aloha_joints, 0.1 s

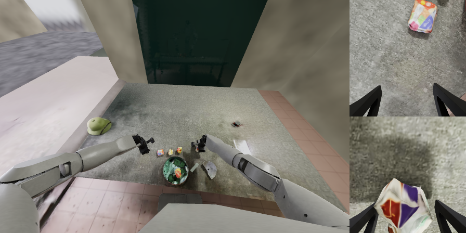R joints -34 -22 67 41 17 -10 48, 550 -184 29, -1 14 -99, 100 2 -1, 73. L joints 46 55 -91 -81 36 38 24, 483 323 162, 6 -12 -99, -86 -52 1, 66. Torso joints -65. Base. Camera 158 60 1028, 63 1 -77, 1 -100 0
[0.799, 0.965, -1.580, -1.422, 0.620, 0.668, 0.422, 0.74, -0.590, -0.381, 1.177, 0.714, 0.289, -0.179, 0.836, 0.81, -0.065, 0.000, 0.000, 0.000]

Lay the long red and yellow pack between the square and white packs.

[0.799, 0.965, -1.580, -1.422, 0.620, 0.668, 0.422, 0.75, -0.591, -0.381, 1.177, 0.718, 0.289, -0.179, 0.836, 0.83, -0.065, 0.000, 0.000, 0.000]
